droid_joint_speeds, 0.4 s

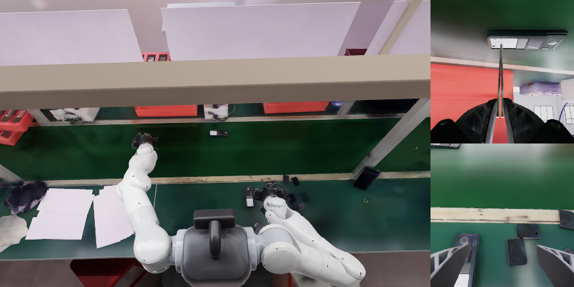R joints -124 -29 89 -138 76 28 -47, 346 -253 105, 70 1 -71, 2 -100 0, 71. L joints 7 -63 57 -39 34 13 -9, 717 412 113, 86 25 -45, -28 96 0, 6. Camera -172 -14 1354, 55 1 -84, -2 -100 -2

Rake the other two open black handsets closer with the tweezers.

[0.00, 0.00, 0.00, 0.00, 0.00, 0.00, 0.00, 0.10, 0.08, -0.06, -0.02, 0.16, -0.02, -0.06, 0.04, 1.00]
